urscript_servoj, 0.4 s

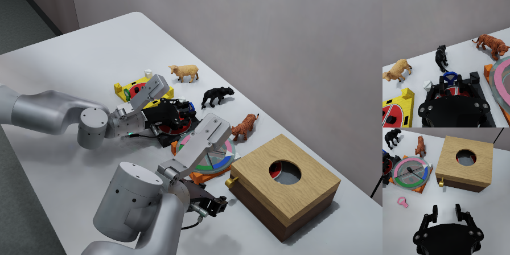R joints 25 58 -34 -122 91 47 -43, 469 -205 134, 68 21 -71, 29 -96 0, 38. L joints -32 19 59 -71 -37 5 39, 624 92 39, 97 -5 -23, -10 -97 -21, 27. Camera 203 -529 717, 41 58 -70, 82 -57 0
servoj([0.4299, 1.0074, -0.5924, -2.1215, 1.5925, 0.8210, -0.7460]) # right
rq_move(118) # right
servoj([-0.5604, 0.3364, 1.0244, -1.2321, -0.6453, 0.0850, 0.6824]) # left
rq_move(158) # left

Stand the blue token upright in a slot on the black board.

rq_move(113) # right
servoj([-0.5678, 0.3340, 1.0194, -1.2309, -0.6583, 0.1107, 0.6758]) # left
rq_move(255) # left
